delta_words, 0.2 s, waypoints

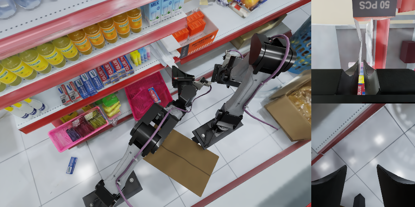R 373 829 462, 11 78 62, 98 0 -17, 61. L 94 661 426, -2 0 100, -2 100 0, 7. Camera 1154, 0 94 34, 100 0 0

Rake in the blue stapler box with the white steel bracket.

R right 0 tipaway 0 open 1 L left 2 down 11 away 10 cw 1 close 7
